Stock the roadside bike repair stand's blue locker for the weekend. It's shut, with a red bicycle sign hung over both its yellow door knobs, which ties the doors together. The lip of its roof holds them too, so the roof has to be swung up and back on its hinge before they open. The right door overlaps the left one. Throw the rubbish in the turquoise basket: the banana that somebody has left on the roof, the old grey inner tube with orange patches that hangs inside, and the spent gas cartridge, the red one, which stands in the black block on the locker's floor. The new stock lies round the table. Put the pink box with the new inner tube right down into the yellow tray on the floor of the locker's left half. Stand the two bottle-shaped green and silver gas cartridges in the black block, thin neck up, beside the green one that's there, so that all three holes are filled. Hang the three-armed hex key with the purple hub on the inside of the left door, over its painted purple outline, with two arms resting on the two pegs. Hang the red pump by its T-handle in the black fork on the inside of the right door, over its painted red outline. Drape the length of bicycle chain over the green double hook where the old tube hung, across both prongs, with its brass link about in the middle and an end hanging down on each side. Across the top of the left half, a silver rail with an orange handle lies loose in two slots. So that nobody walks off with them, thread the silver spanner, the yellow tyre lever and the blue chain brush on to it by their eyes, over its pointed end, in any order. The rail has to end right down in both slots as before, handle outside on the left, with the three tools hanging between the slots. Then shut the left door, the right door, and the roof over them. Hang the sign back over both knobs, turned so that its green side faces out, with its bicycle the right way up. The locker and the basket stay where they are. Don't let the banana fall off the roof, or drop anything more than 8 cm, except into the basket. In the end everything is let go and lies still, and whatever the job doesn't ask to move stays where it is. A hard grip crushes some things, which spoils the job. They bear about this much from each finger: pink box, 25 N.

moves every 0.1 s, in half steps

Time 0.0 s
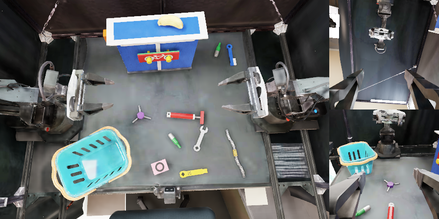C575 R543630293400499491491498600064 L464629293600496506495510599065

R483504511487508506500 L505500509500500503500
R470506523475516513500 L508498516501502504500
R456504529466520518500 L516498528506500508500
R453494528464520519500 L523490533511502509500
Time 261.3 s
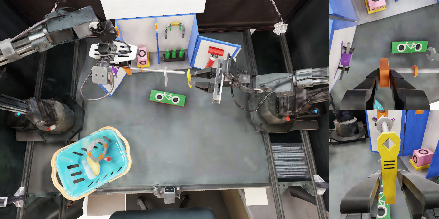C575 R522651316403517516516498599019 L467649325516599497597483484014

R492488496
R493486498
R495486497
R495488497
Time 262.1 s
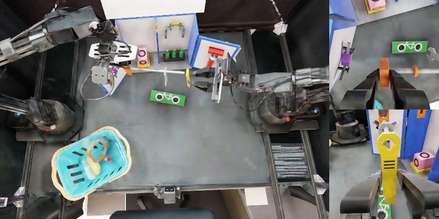C575 R520650316402515515515498599019 L467649325516599497597483484014

R476504502
R473504505
R464506504
R463510505
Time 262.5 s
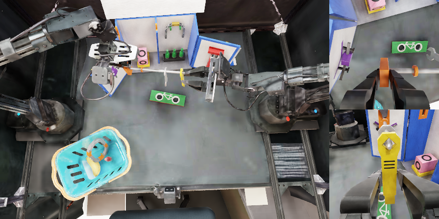C575 R516650316402515515515498599019 L467649325516599497597483484014

R464508504
R477504504
R483504501
R483502501
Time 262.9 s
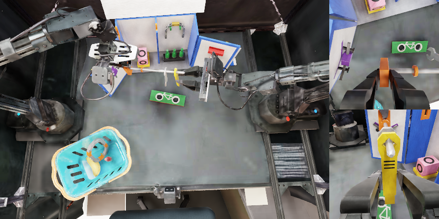C575 R511652317402515515515498599019 L467649325516599497597483484014

R483504501
R483502501
R483502501
R483502501
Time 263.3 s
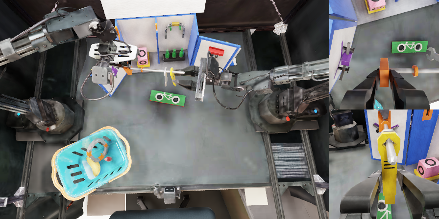C575 R507652318402515515515498599019 L467649325516599497597483484014

R486502502
R493502501
hold
hold
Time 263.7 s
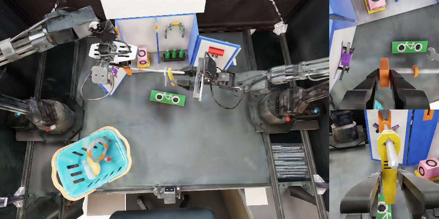C575 R506652318402515515515498599019 L467649325516599497597483484014

hold
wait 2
R500498500500500500516
R500498500500500500516
R501500502500500500511
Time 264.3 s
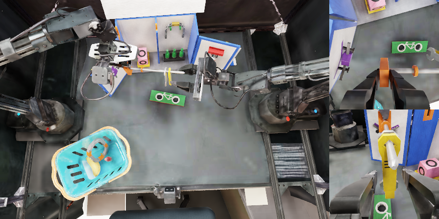C575 R506652318402515515515498599033 L467649325516599497597483484014

hold
hold
hold
R530494496
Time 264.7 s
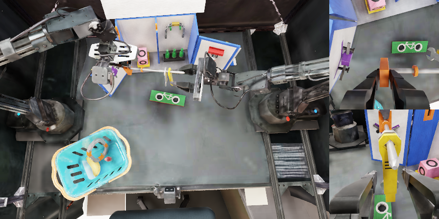C575 R506652318402515515515498599033 L467649325516599497597483484014

R559490487
R558496488
R565500485
R577504483
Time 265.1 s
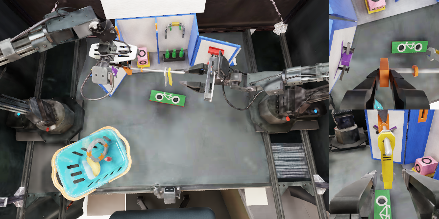C575 R516649317402513516516499599033 L467649325516599497597483484014

R564504483
R535510489
R514516491
R508518494
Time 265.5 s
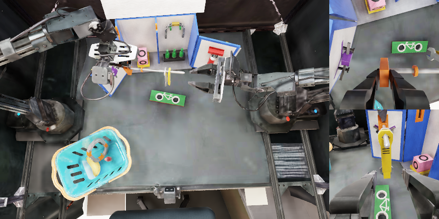C575 R522647316402513516516499599033 L467649325516599497597483484014

R506518492
R515486527497510497500
R524452560492520499500
R527428592488530502500
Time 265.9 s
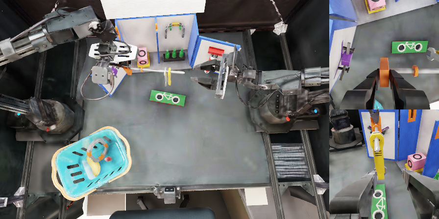C575 R525643321403514522522501598033 L467649325516599497597483484014

R522420607487534500500
R521436597487530497500
R523452587489528496500
R524462582491526495500
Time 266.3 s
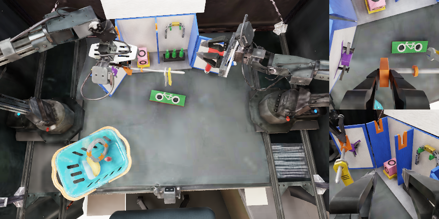C575 R529633337409518537539508592033 L467649325516599497597483484014

R514474554495516497500
R519482554492516494500
R527486563488520492500
R533488574488524492500
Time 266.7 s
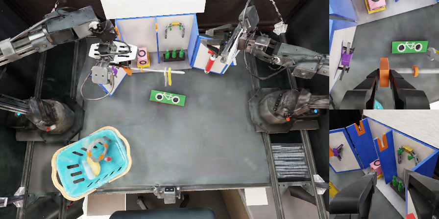C575 R533631347415525546550511586033 L467649325516599497597483484014

R539496575487526490505
R543508571484526487505
R536512559485522489500
R539520556484522487500
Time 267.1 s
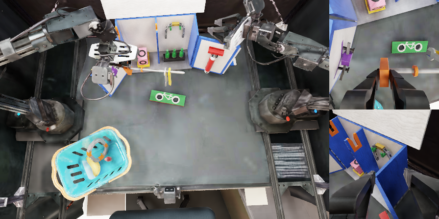C575 R540632357423533555562515577038 L467649325516599497597483484014

R545530557479522484500
R538526546483518486500
R539532543481520487500
R542540541479522484500
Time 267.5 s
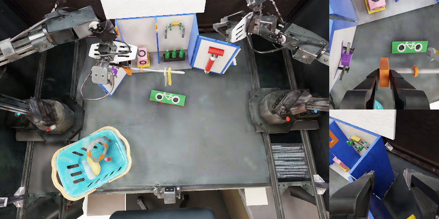C575 R546637364433546558571517568038 L467649325516599497597483484014

R533532533483516486500
R538534533482516484500
R542542535477518482500
R533534527481516487500
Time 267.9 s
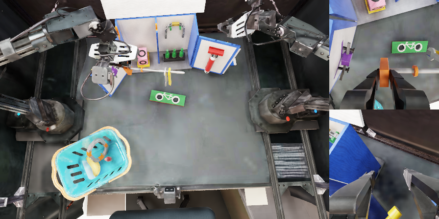C575 R554646370446561558581518556038 L467649325516599497597483484014

R535534526480516488500
R539544525476518484500
R546556527469522482500
R549558527468522480500
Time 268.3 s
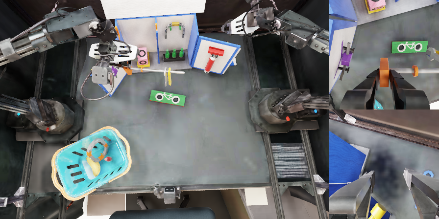C575 R561655373458575552588518544038 L467649325516599497597483484014

R548558523468520480500
R548560520468520480500
R544558515466520481500
R543558514465518480500
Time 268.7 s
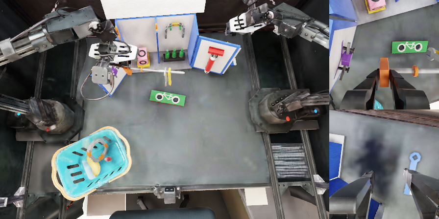C575 R569666376474589538594515530038 L467649325516599497597483484014

R541556512465518480500
R540554511466520481500
R528534508478514487500
R524530506481510490500
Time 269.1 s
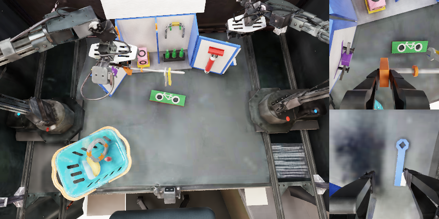C575 R575676376486596523598510519038 L467649325516599497597483484014

R522530508480510488500
R525532508480512488500
R516518507486508493500
R514514504489506493500
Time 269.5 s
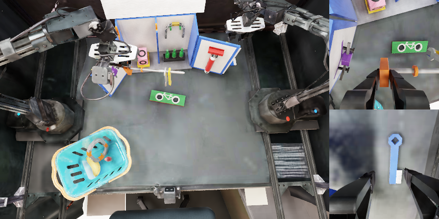C575 R577681377492599513599506514038 L467649325516599497597483484014

R513514503489506493500
R513514503491506495500
R512512505491506495500
R509510505492504496500
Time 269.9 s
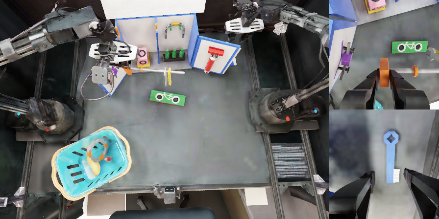C575 R579684376496600506599503511038 L467649325516599497597483484014

R509510505492504496500
R511510504492506496500
R508506504495504497500
R505502503
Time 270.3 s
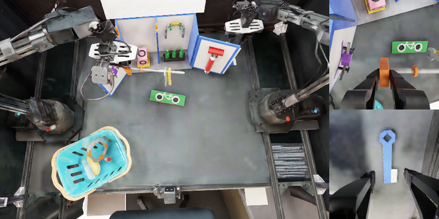C575 R580686376499600501600501510038 L467649325516599497597483484014

R504498505
R501494504
R502496506
R504496505
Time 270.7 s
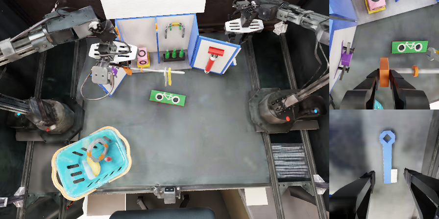C575 R580686376499600501600501509038 L467649325516599497597483484014

hold
hold
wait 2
R498526491
R499548483
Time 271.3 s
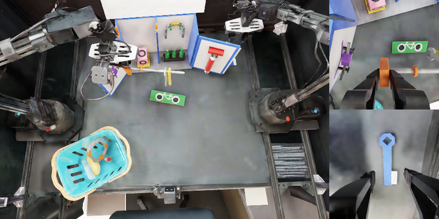C575 R580687377498600503600502508038 L467649325516599497597483484014

R501560473
R501546473
R501540476
R499540480
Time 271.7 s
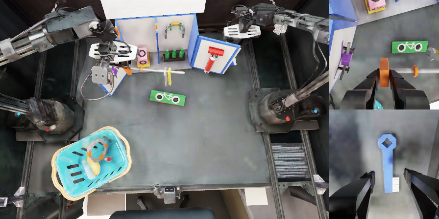C575 R581694376498600503600502507038 L467649325516599497597483484014

R500540482
R499536483
R497530481
R501528479
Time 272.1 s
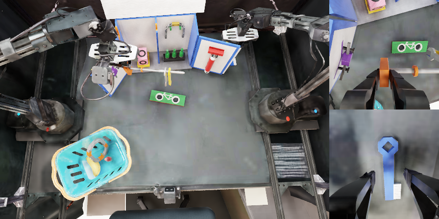C575 R581698375498600503600502507038 L467649325516599497597483484014

R500528482
R500526482
R500526484
R500520482
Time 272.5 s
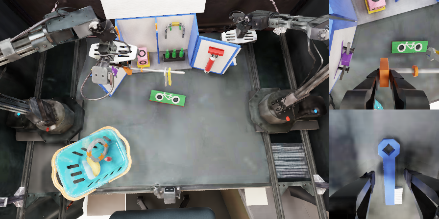C575 R581701375498600503600502507038 L467649325516599497597483484014

R500514482
R500510482
R500510482
R502508483
R500510484
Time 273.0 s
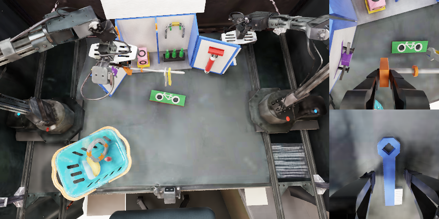C575 R581702374498600503600502508038 L467649325516599497597483484014

R498508488
R501504492
R502500496
hold
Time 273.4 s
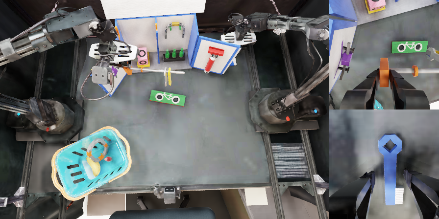C575 R581703373499600502600501508038 L467649325516599497597483484014

R500502497499500498468
R500502497499500498468
R499500498500500500481
R499502498498500501492
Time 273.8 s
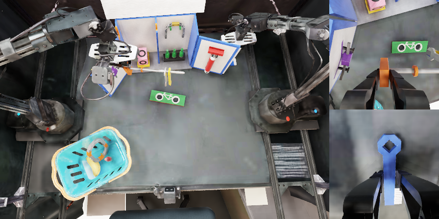C575 R581703373499600502600500509015 L467649325516599497597483484014

R499502498498500501492
R499500498498500501492
hold
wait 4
R497476500
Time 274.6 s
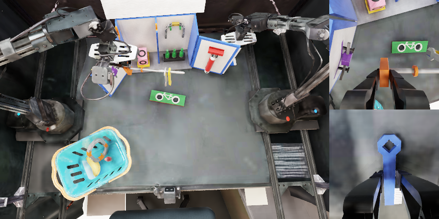C575 R581703373499600501600501508015 L467649325516599497597483484014

R498454501
R498436504
R495424512506498501490
R483398520520496509490
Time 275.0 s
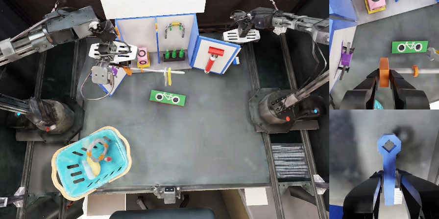C575 R581694371499600500600501508015 L467649325516599497597483484014

R470376523533492517490
R455362527541490521490
R446362526542488522490
R438362526540486524490
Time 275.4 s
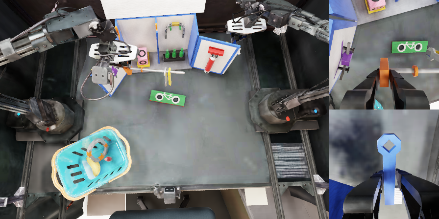C575 R574674373488597520598509515015 L467649325516599497597483484014

R438362526538486523490
R434362524538486523490
R433364519535484523490
R429366515532484523490
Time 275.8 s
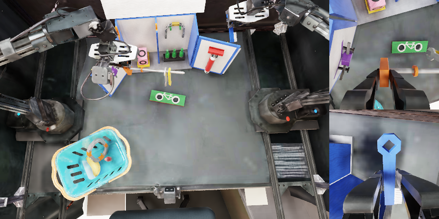C575 R565655375475591534595517524015 L467649325516599497597483484014

R428364513532484523490
R427366509532484523490
R427366506530482524490
R432380502535482526490
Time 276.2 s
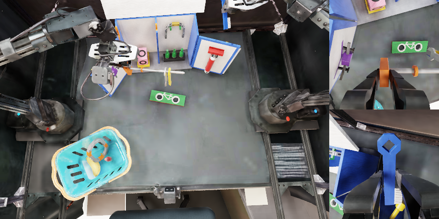C575 R552633376459579546589524538015 L467649325516599497597483484014

R440396500536480527490
R442402496537478529490
R442402493537480529490
R440404485534480529490
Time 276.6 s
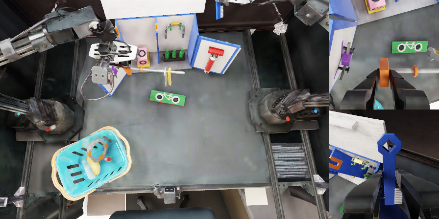C575 R542619374442561553579528554015 L467649325516599497597483484014

R440408477536478527490
R438414469534476529490
R436420457533474527490
R442442447528476524490
